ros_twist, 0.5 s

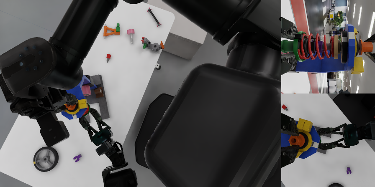R 420 48 351, 0 1 -100, 62 78 1, 21. L 414 52 191, 86 -51 -2, -51 -86 0, 26. Camera 161 16 958, 7 -16 -98, -93 -38 0

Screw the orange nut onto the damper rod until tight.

right_twist: {linear: {x: 0.000, y: 0.000, z: 0.000}, angular: {x: 0.00, y: 0.01, z: -0.73}}
right_gripper: {position: 0.019}
left_twist: {linear: {x: -0.001, y: -0.001, z: 0.000}, angular: {x: 0.00, y: 0.00, z: 0.00}}
left_gripper: {position: 0.000}
